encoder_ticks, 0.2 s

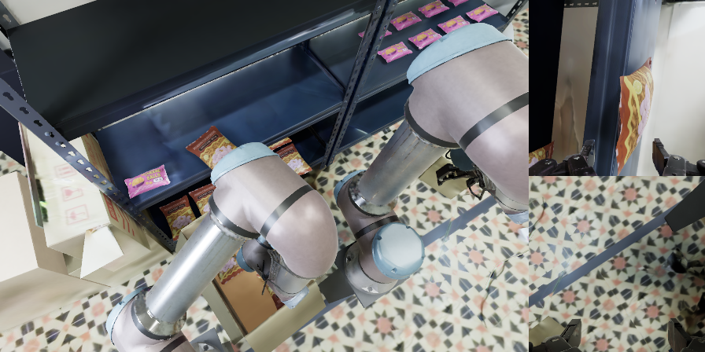R joints -9 -86 138 -142 -90 -65, 76 -660 595, 1 -1 -100, 55 83 0, 87. L joints 13 -37 131 -224 -24 35, 467 -93 590, 95 -6 -31, 32 13 94, 62. Camera 9 74 1481, 39 -22 -89, -49 -87 0
1948,1070,3614,435,1027,1311,87,2194,1627,3543,-505,1777,2446,62

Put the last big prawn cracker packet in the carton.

1948,1070,3614,435,1027,1311,87,2250,1658,3506,-593,1735,2569,62
